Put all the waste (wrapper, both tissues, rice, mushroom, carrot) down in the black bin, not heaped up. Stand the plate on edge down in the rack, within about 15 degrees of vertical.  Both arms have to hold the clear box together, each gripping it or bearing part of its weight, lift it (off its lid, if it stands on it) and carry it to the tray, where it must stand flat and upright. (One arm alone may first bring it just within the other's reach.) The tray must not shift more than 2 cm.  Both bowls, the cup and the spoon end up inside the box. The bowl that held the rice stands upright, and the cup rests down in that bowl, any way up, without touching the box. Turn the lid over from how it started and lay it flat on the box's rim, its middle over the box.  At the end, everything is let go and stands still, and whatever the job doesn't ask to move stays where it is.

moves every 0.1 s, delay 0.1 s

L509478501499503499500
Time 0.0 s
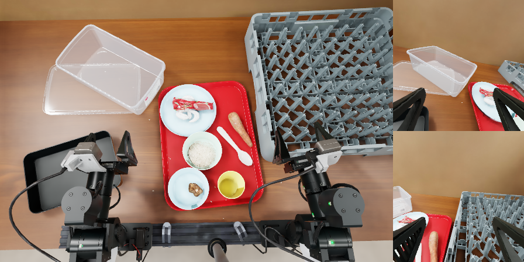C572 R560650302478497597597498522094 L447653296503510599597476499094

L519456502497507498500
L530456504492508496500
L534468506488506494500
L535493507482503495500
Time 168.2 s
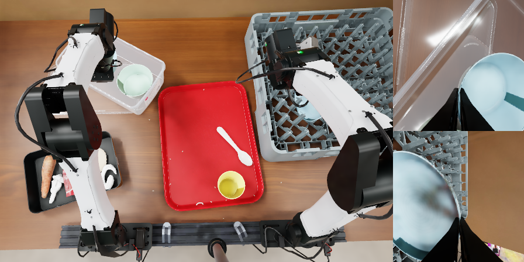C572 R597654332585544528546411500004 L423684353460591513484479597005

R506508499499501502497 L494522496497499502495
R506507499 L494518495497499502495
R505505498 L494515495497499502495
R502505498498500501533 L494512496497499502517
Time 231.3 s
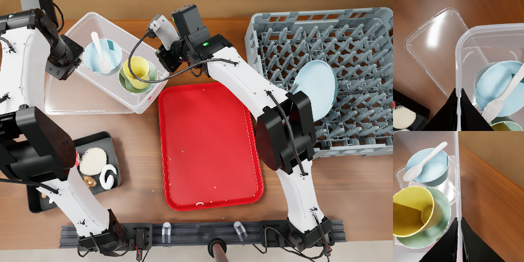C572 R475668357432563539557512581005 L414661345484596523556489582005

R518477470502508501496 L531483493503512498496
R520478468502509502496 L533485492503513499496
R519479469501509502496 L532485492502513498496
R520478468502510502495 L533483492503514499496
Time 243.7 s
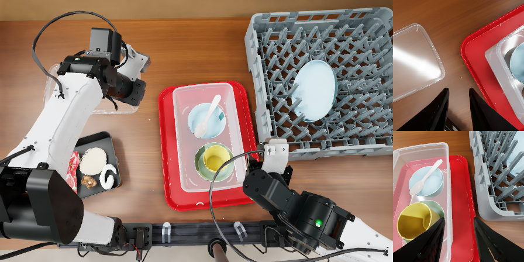C572 R540667286488566574599513504042 L457664330518594528591495459030

R518457518500504500500 L474508502503516502500
R521454522500504499500 L469507503504517502500
R514460518501502499500 L475506502504515502500
R515462516501501499500 L476506501504516502500
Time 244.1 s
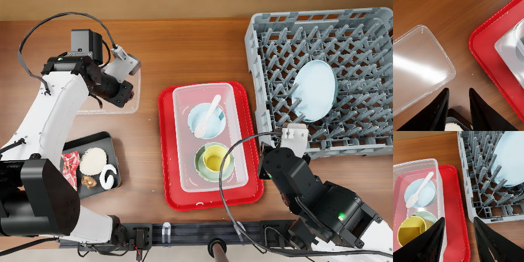C572 R548658290496569572599510497042 L449666331520594528585498447030

R520461516501502499500 L475506501505517502500
R524454518502503500500 L470507501505517502500
R517461515503501500500 L476506501504514502500
R517462514503500500500 L477505502506515502500
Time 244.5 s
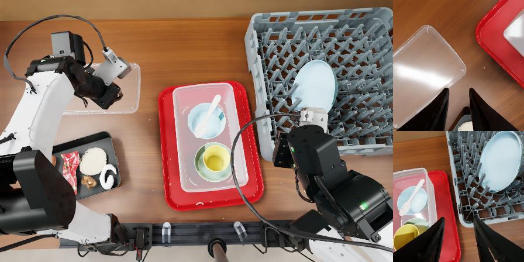C572 R556650295501571570599507491042 L441668331522593529576502436030

R522462514502501500500 L475502504508516502500
R527456517503503499500 L469502505509516502500
R519462513504501500500 L475502503507514502500
R520464513504501499500 L476501504507515502500
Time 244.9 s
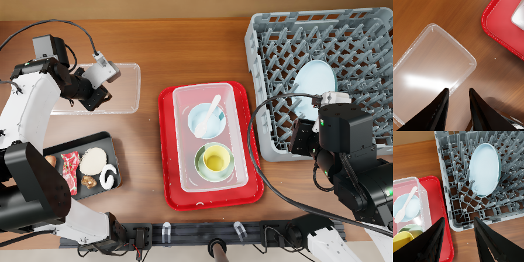C572 R564643298506574567599505485042 L433670332524592531567507426030

R525463513503502499500 L474500505509516502500
R530459516504503498500 L468499506510516503500
R521465512505501499500 L474497507510513503500
R522466512504500498500 L476498506510514503500
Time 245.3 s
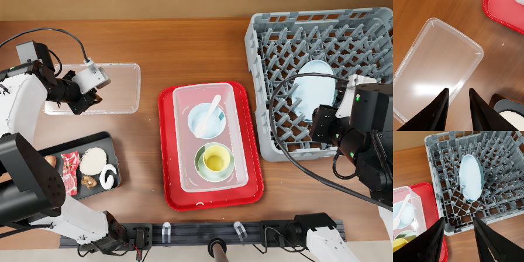C572 R574636302511575565598504480042 L425672332527591533557513419030

R527465513503501498500 L475500505510516503500
R533461516504503498500 L469504503511517503500
R524467512505501498500 L475501503510513502500
R524471514505501498500 L477504502510514502500
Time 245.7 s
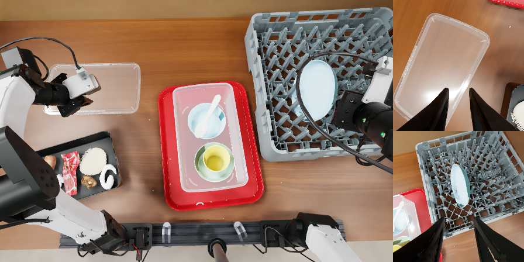C572 R583630306514576563597502475042 L418675332530589535546519413030

R528473517504501498500 L477506502511515503500
R533473520504503498500 L473511501511515503500
R525476515504501498500 L478507501509513502500
R515486513504500498500 L487510499506510501500
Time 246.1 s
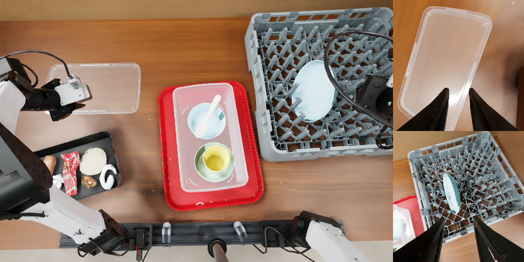C572 R592627311517577562596502472042 L411680331533587537534526410030

R509492512503500498500 L493511500505507500500
R508496513503500499500 L495514498504504499500
R508499512 L496516494501502498500
R507498510502501499500 L498516492499501497500
